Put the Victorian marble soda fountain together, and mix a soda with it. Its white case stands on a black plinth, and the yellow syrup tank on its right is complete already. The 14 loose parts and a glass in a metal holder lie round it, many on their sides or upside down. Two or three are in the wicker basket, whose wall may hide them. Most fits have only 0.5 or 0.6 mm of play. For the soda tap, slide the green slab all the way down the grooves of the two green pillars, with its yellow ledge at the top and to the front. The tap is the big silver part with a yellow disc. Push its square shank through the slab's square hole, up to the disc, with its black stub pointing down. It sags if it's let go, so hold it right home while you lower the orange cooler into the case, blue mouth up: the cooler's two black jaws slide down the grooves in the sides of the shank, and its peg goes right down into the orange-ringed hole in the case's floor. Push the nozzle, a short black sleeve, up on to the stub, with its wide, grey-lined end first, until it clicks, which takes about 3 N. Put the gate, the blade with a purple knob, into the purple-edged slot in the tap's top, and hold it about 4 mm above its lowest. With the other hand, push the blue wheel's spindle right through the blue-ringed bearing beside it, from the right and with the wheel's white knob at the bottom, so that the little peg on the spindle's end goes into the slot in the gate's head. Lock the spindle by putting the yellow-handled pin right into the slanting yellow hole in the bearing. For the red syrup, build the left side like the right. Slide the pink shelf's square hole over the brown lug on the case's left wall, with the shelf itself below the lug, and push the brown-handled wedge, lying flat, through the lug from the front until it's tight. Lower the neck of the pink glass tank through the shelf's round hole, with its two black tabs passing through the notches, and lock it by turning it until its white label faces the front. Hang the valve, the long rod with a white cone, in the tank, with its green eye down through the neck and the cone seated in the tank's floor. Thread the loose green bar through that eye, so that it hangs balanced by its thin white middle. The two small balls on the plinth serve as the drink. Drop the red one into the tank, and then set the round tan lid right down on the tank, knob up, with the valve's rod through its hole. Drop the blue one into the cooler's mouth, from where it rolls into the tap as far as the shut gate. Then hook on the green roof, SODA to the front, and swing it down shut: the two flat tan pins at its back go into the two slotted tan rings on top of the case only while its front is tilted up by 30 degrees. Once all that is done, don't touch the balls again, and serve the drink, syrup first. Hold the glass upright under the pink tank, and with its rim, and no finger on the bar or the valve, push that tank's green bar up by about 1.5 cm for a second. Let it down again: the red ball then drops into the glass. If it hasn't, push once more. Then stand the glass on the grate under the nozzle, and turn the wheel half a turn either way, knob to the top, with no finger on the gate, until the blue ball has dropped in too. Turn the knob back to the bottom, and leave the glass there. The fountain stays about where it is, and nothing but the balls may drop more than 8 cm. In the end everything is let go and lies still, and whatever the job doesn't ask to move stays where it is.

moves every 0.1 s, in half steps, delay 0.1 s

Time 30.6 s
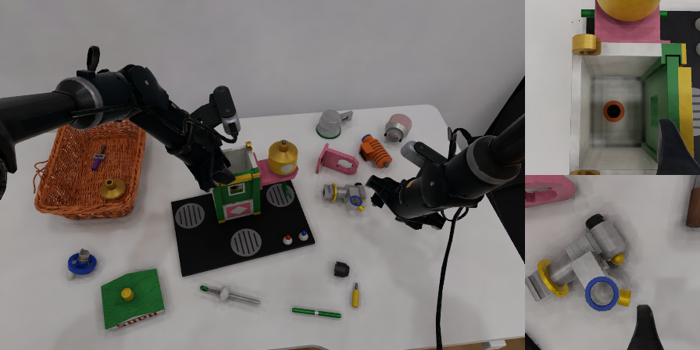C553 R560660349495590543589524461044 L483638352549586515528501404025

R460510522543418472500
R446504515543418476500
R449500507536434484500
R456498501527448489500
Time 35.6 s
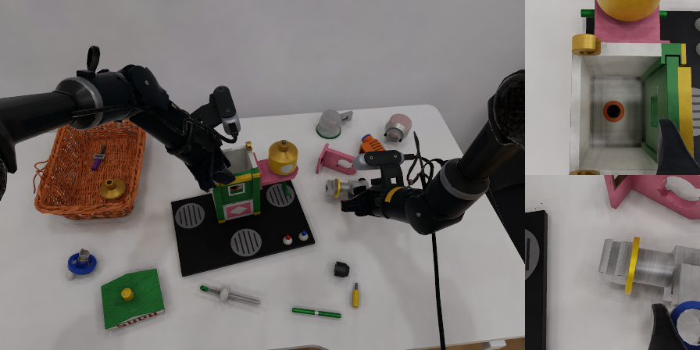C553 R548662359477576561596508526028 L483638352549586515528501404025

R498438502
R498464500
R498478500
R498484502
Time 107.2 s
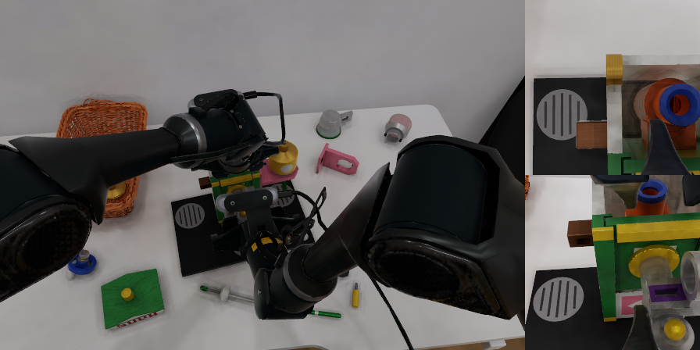C553 R493645340479551583596496527048 L485639359486587548597501526035

L500492502
hold
hold
hold
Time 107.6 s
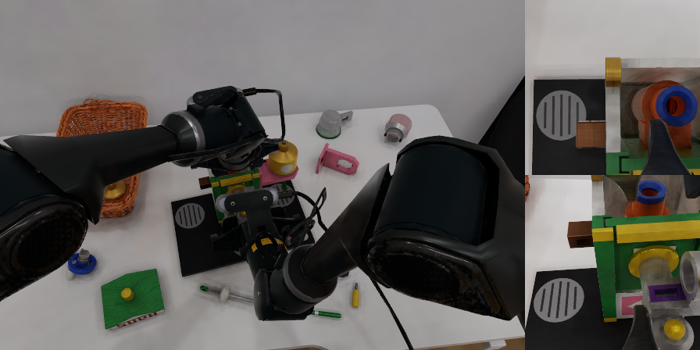C553 R493645340479551584596496527048 L485638359486587548596501526035

hold
R516490500
R534478500500504498500
R575456496498508498500 L505490486501498494500
R604436491498510498500 L513480473501496488500
R632430485498514498500 L540466440497488468500
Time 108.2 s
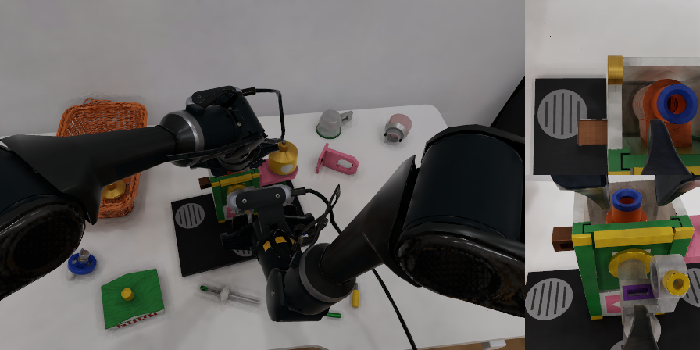C553 R500640338480551584597496525048 L485637358486587548596500527035

R641430480498516500500 L569458415497482451500
R646436473498516502500 L608468405488472436500
R646440467498516504500 L632484405481466432500
R645448459497514508500 L646508414469460432506
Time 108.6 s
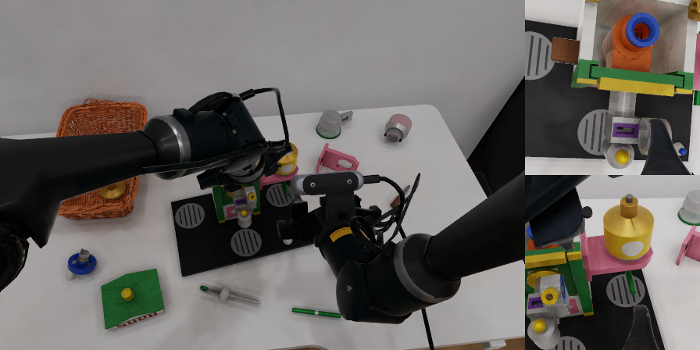C553 R523627334487551585598496517048 L496630345502589546590479538035

R644456452497514510500 L649526419460458436506
R630458451498514516500 L646550429452454443505
R616456452502512522500 L641570434443454448500
R579440470511506531500 L618598446434452455500
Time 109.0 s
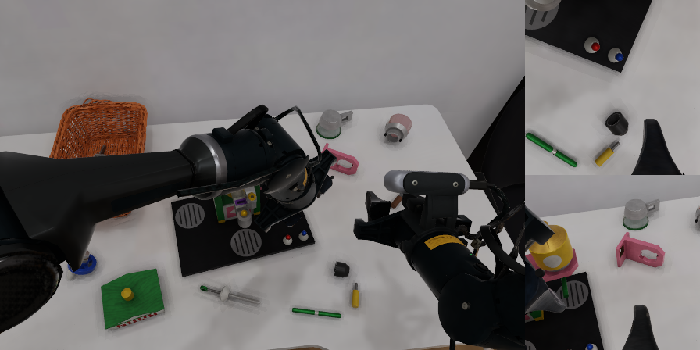C553 R547617327492549587600504507048 L519634332523593529568463564042

R550424487516502536500 L595616454430452461500
R504414519515496532500 L553634469425452468500
R474414540512490523500 L520642484424454474500
R444414573507486515500 L496614502440464480500
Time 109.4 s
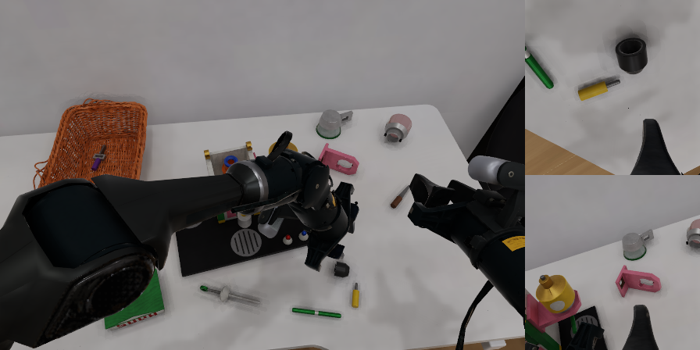C553 R556604326487539591597524504048 L534653324538593502541482590042

R428410593505486509500 L485582511459474486500
R416422612502486504500 L491542509479486490500
R411444622498486500500 L501514506491494493500
R408472629492486497500 L506504503496498496500
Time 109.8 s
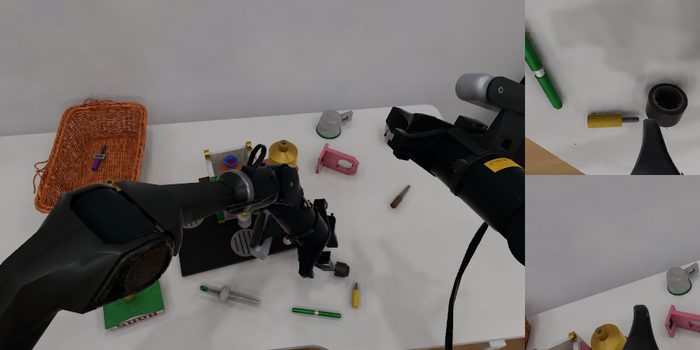C553 R544589341479533592594531511048 L531666325544589488526500597042

R406492631490486497500 L504502502
R406516629488488497500 L502504502
R409536623486490497500 L502506502
R430542595488492497500 L500506502
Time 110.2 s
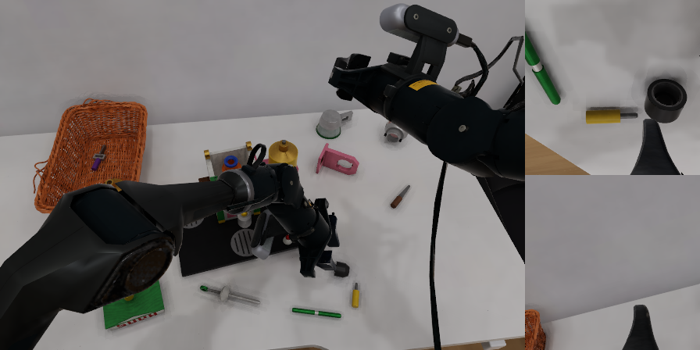C553 R529587363473537589594532515048 L532666325545588488525501597042

R449540569490492497500 L498504502
R472528537494494497500
R486516519
R495508510
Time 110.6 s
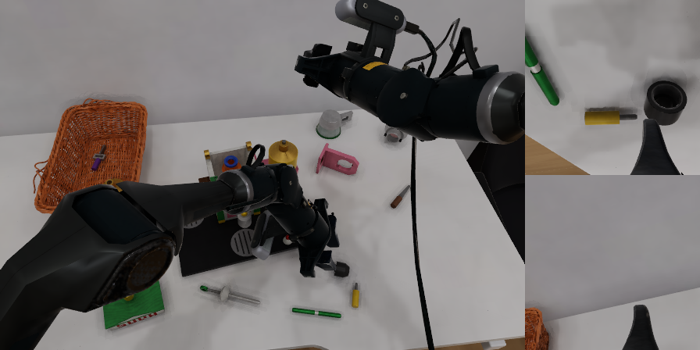C553 R521593373471541586593532516048 L532666326546588487525501597042

R497506508
R497506508
R499506508
R499506506
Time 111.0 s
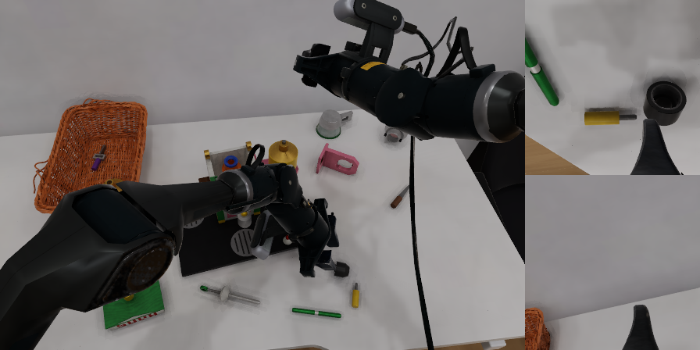C553 R521593373470541586593532517048 L532666326546588487525501597042

R500504502
hold
hold
hold
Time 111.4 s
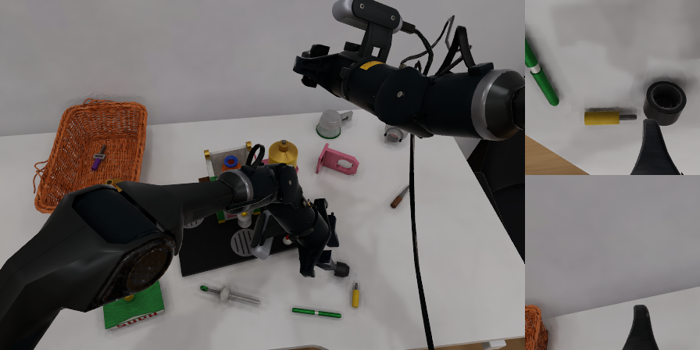C553 R521594374470542586593531517048 L532666326546588487525501597042

L502502496
L503504494
L507512491
L511518487502500500500
L517528488
L521530488
L521528492
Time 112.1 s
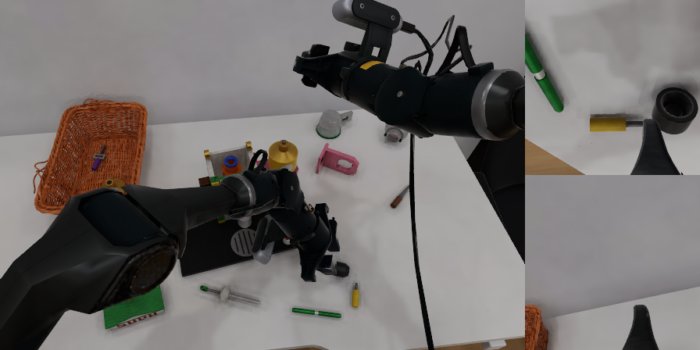C553 R521594374470542586593531517048 L532669324545588486525502597042

L518516498
L518510502
L518508502
L518510502
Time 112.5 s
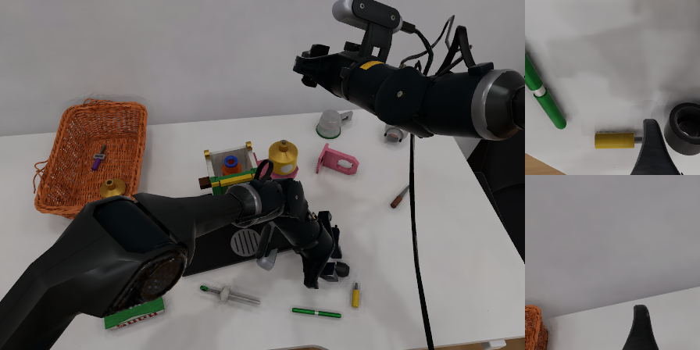C553 R521594374470542586593531517048 L534673323545588486526502596042

L518512500
L516510502
L514506501
L514504501
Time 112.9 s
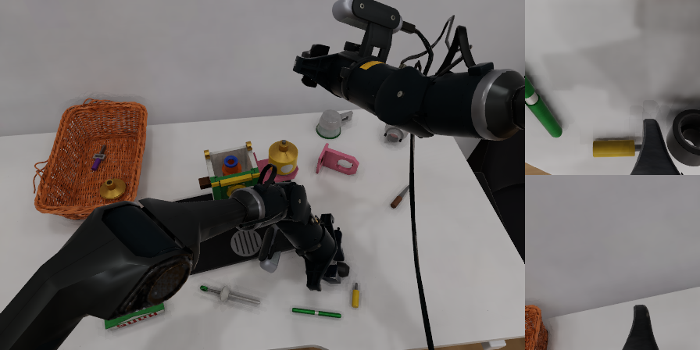C553 R521594374470542586593531517048 L535675323545588486526502596042

L512502501
L510502501
L508500501
L508498503
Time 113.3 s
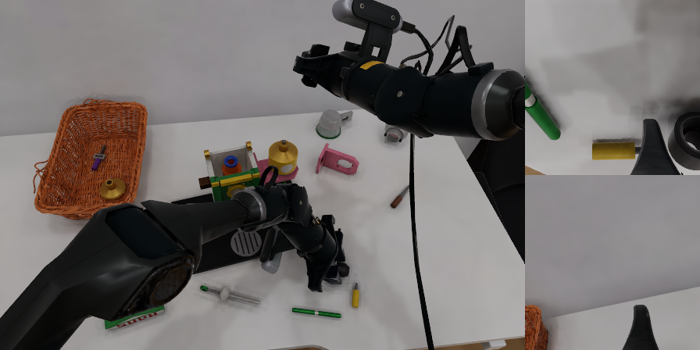C553 R521594374470542586593531517048 L536675323545588486526502597042

L508498503
L508498503
L508498501
L504500500
L502500502
hold
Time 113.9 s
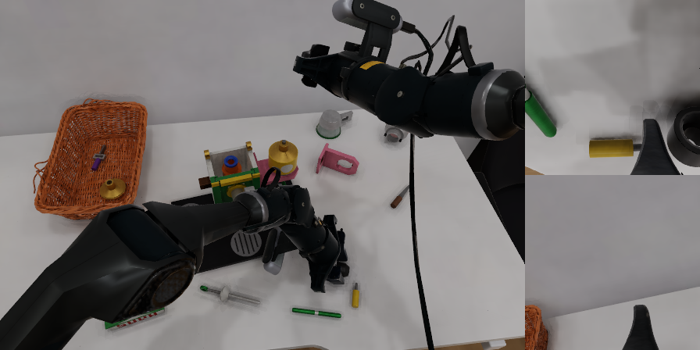C553 R521594374470542586593531517048 L537675323546588487525501597042

hold
hold
hold
L498502500500500500460
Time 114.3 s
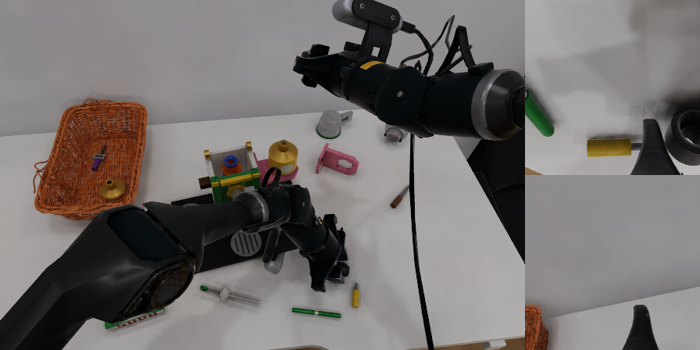C553 R521594374470542586593531517048 L537675323546588488525500597042

L498502498500500500460
L498496500500500500472
L498490500500500500473
L498466498500500500473
L498444498500500500473
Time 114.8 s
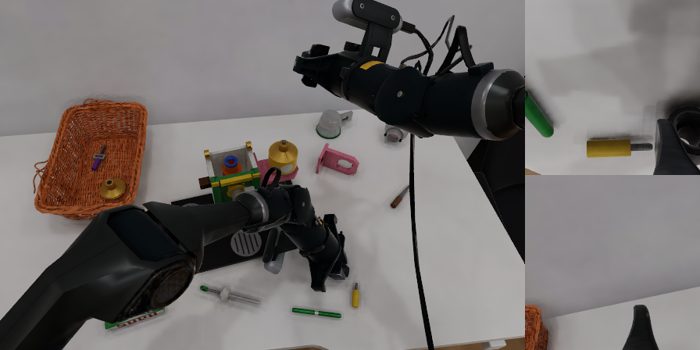C553 R521594374470542586593531517048 L537675323546588488525500597027

L498418498
L500406496
L499422492
L497444488
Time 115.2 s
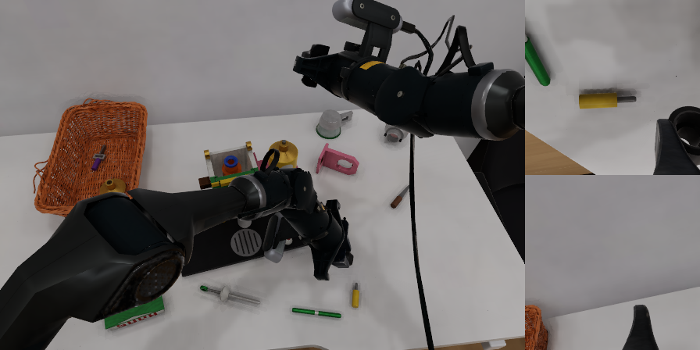C553 R521594374470542586593531517048 L537663325547588490524498597027

L495472487
L493488485
L495496487
L495496487
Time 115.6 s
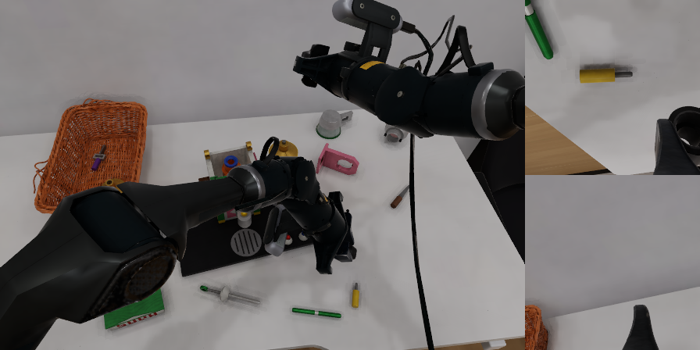C553 R521594374470542586593531517048 L537659325547588490524498597027

L497494490
L497494490
L499494492
L501494494
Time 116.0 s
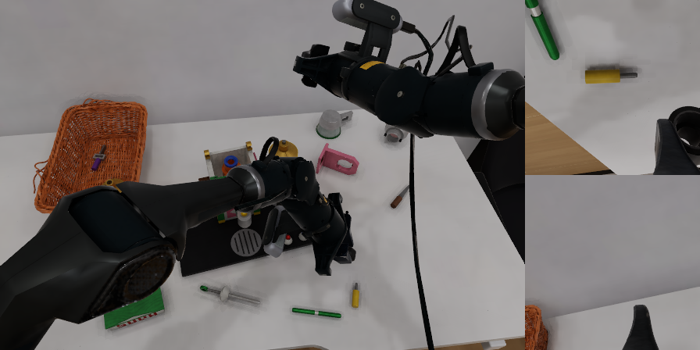C553 R521594374470542586593531517048 L537658324546588489525499597027

hold
hold
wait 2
R494516499492500501500 L506492501508504497490
R490530499484498502500 L514484497517510494490
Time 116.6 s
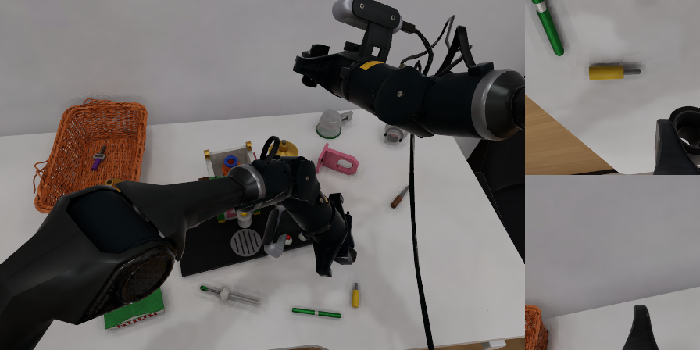C553 R521594374470542586593532517048 L537658323546588488525500597027

R477570492465492506500 L524468496539524490490
R467604485447490511500 L534452500558536484490
R463628470430490513500 L524448500574542485490
R460636458424488512500 L512452503580544488490
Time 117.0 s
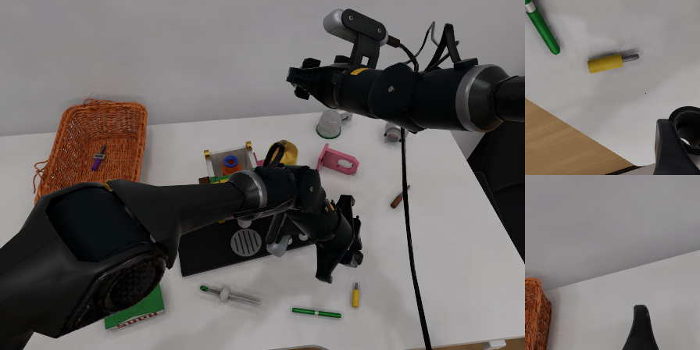C553 R517605372466557575591538513048 L539653320548588498538481590027

R464630442420490512500 L479472508582542500490
R469622432418490512500 L452488513584538509490
R476610423416496511500 L420508520582534523490
R483600416417496510500 L397524528581532532490
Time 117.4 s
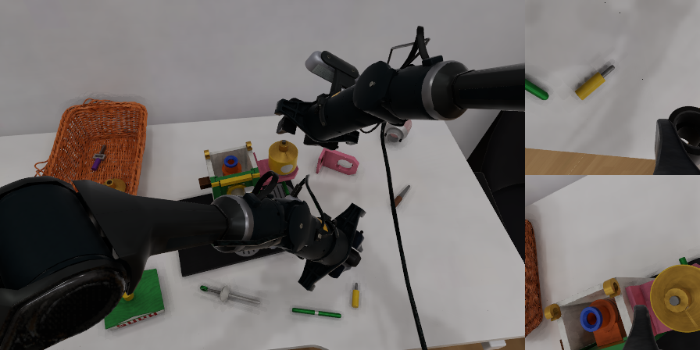C553 R512626363459581541589546499048 L534650318550584521559449562027

R489584408415498507500 L377534538578526544490
R494574403415498505500 L365540544575522554490
R500556401417498504500 L362538552572516562490
R504542402419498502500 L366536557568514565490
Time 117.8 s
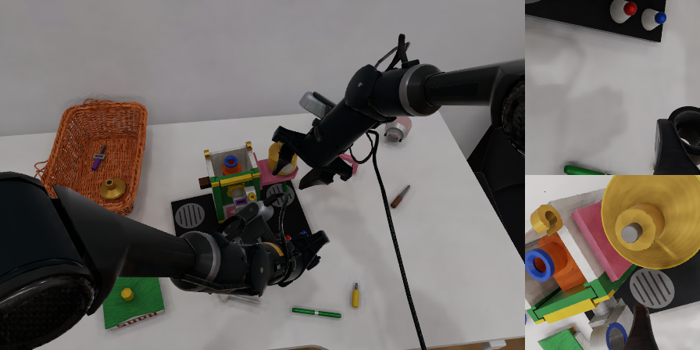C553 R511640350456590501587544478048 L514657321536581547580448529027

R506526422438498502500 L383528564567512569490
R506512442454498501500 L395528568565510571490
R503502466474498501500 L420516570565506569490
R500498482486500501500 L440506570565504567490
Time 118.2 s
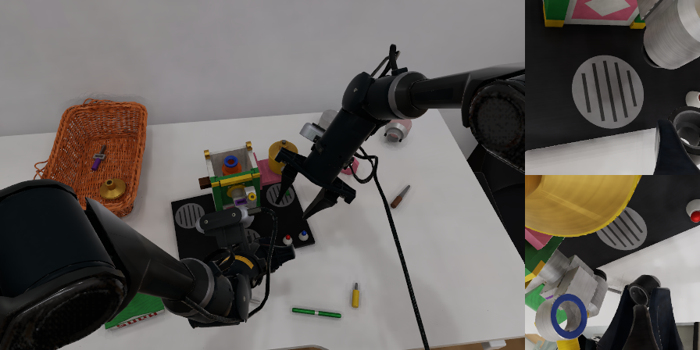C553 R512645339456585473587534465048 L496662330514569571596473507027

R497496490494500501500 L468496557555500552490
R497496494 L485488545542498539490
R497498492 L493488529526498521490
R497498492 L494490517515498512490
